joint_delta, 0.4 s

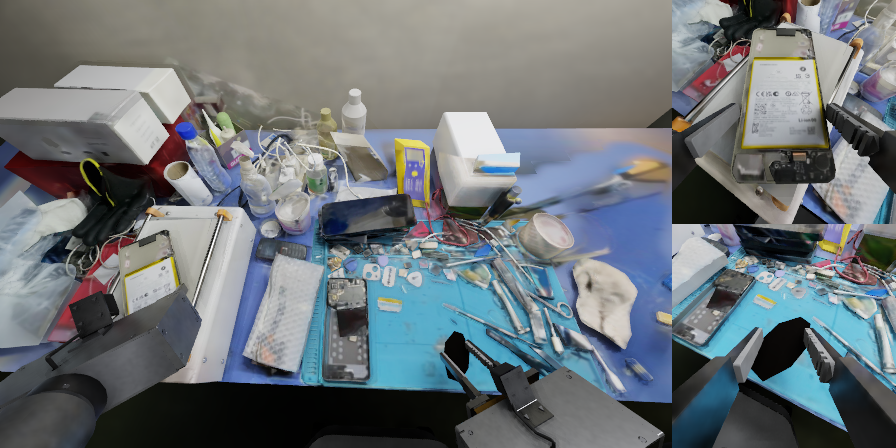R joints 140 -91 -23 69 -1 -51 -81, 450 -67 78, 67 30 -68, 40 -92 -2, 35. L joints -101 -93 145 -90 36 95 -81, 493 348 148, 59 36 -72, 51 -86 -1, 74. Camera 434 93 466, 50 4 -86, 3 -100 -3

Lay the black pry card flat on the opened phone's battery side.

R498498499500497499502497 L495489527470498523531490
